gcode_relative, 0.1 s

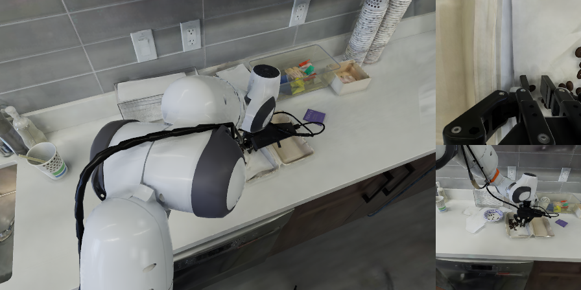R 590 -306 194, 0 0 -100, -33 95 0, 21. Camera 23 -131 998, 59 -5 -80, -9 -100 0

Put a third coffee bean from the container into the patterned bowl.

G91 G1 X-0.3 Y-0.2 Z-0.3 A0.0 B0.0 C0.0 S0.1
